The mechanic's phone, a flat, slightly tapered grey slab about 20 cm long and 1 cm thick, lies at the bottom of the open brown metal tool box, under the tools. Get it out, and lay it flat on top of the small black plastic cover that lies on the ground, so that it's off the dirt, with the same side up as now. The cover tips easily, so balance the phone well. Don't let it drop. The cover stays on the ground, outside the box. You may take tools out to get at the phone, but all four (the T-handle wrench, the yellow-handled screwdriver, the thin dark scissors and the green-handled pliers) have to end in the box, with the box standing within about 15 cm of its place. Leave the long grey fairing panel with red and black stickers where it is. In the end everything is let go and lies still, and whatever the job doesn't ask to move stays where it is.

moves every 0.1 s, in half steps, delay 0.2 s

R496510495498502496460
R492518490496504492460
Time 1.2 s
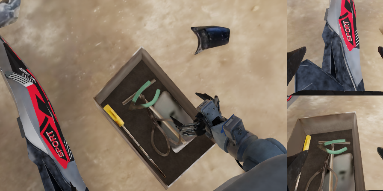C572 R527750325444556562574499568102e628677218 L438751267466557575591500542101e494677131

R480538479490506483460
R473554472485508475460e465546515
R463562465483510471462e449560521
R460568463483512469474
R459570464483512471489
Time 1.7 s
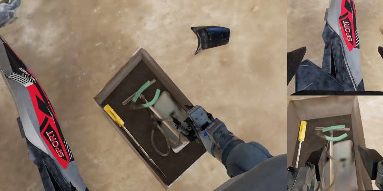C572 R525760321458569559577492563043e623683220 L438751267466557575591500542101e494677131

R463568469483510476500e497566649
R473572476486508478500e530558700
R487582484489502473500e508552683
R485568487493498478500e477536603
R486540495496498488500
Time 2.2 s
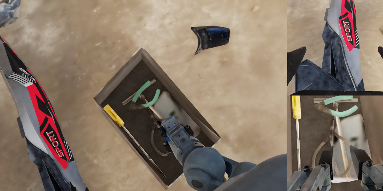C572 R518777313481584551581484556026e614697236 L438751267466557575591500542101e494677131

R496516499
R498506499
hold
hold
hold
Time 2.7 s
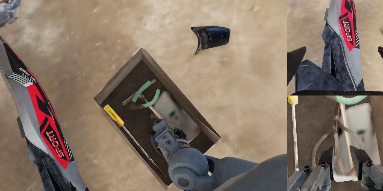C572 R517785312488586549579479557026e611702249 L438751267466557575591500542101e494677131

hold
R498508503
R497516505
R492536512503500502500e503504546
R490550515505498503500e501504559
R496552519
R494546515502498501500
R494536515
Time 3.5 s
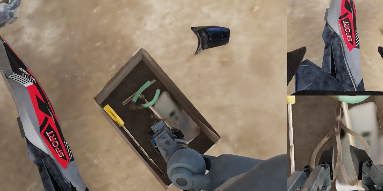C572 R515792314486585550579479557026e610702256 L438751267466557575591500542101e494677131

R495530514e491504538
R494522513e493502542
R497516515
R500510507
R499504502
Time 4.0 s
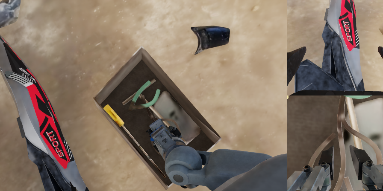C572 R514799317485585551580480557026e608703262 L438751267466557575591500542101e494677131

hold
hold
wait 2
R498500499500500500475
R500500500500500500475
R500500500500500500484
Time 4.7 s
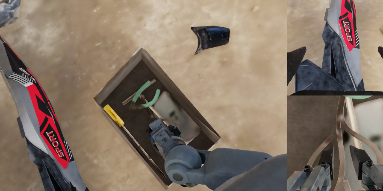C572 R514800319486585551579479557021e608704263 L438751267466557575591500542101e494677131

R500500500500500500492
R502500501500500500492
R502500501500500500492
R499498497498494499492
R499498494498490499492
R500496490495488497492
R500494486492488494492e509490540
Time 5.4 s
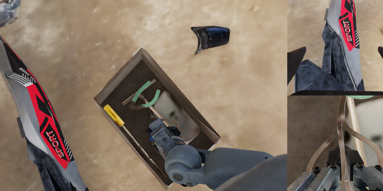C572 R514800318485585550578479559009e608703264 L438751267466557575591500542101e494677131

R502494482487492494492e507490546
R505492482488494492492
R507492468491494499492
R511492456492494504492e530478528
R511496452490490508492e537470542
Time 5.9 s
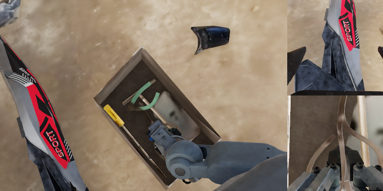C572 R515800313486590541572481567009e611701271 L438751267466557575591500542101e494677131

R498494460490486510492
R481494468489482519492
R471498465485478526492
R479502478488480521492e522466552
R484506489494486515492e511476544
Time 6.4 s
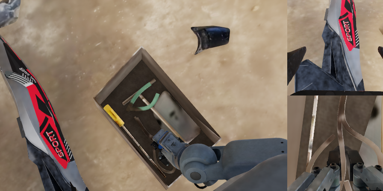C572 R513799301471591528565498576009e618695278 L438751267466557575591500542101e494677131

R487512491499492512492
R491516492502496508492
R499512494
R501504498
hold
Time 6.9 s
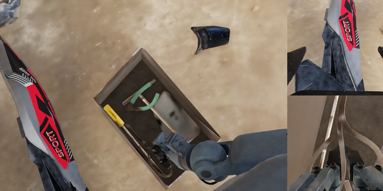C572 R509801298458588522558508581009e621691285 L438751267466557575591500542101e494677131

hold
R501500498502500501516
R501498498502500501516
R501494498500498500514
R502490501500498500505
R504470508
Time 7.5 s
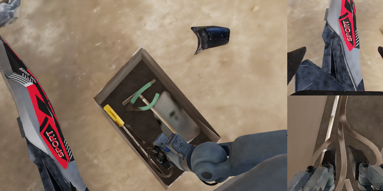C572 R509801298457588522557508582021e621691285 L438751267466557575591500542101e494677131

R506454512
R504458539501508498500
R504470558499514497500
R505482591501520496500
R507488614502524497500
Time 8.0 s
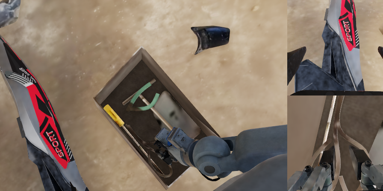C572 R510795302458588522559508580024e623688287 L438751267466557575591500542101e494677131

R507494617503524495500e480502530
R505496605502522494500e476502532
R500504580502516497500
R497512561501512498500
R493526534499506497500
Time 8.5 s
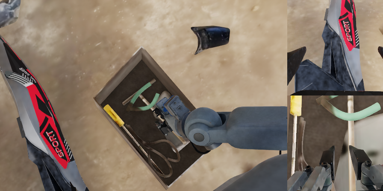C572 R512793326467590529573505568024e619689292 L438751267466557575591500542101e494677131

R489530526
R491530516e479504520
R495526511e484498523
R497514508
R501506503
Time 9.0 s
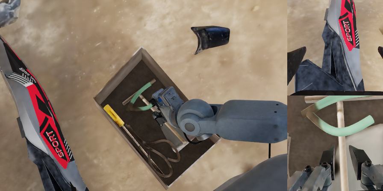C572 R510799333469590531576505565024e614691294 L438751267466557575591500542101e494677131

R500500500
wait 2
R498504499
R498506499
R498508499
R499508502
R499510502
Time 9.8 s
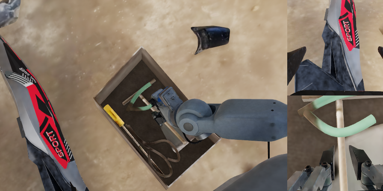C572 R510801333469590530576504565024e612691296 L438751267466557575591500542101e494677131

R499510502e495496514
R497508501e494494515
R500500500
R500500500
hold
